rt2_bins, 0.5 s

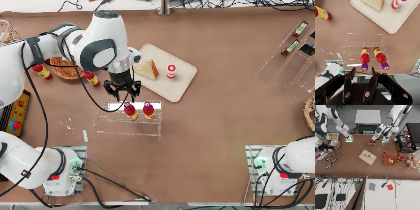R 243 -348 286, -34 1 -94, -2 -100 0, 58. Camera -34 -499 1008, 33 3 -94, 0 -100 -3

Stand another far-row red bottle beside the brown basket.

0 125 126 124 128 128 128 89
